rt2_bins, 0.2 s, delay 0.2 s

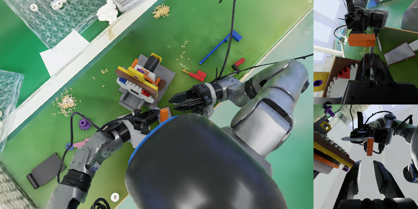R 144 -102 152, 41 88 25, -78 20 59, 25. L 163 -56 116, -17 -89 -42, -48 45 -75, 5. Camera 91 14 765, 14 -13 -98, -69 -72 0

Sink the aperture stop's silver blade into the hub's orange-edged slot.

0 128 128 128 128 128 128 181 128 128 128 128 128 128 255
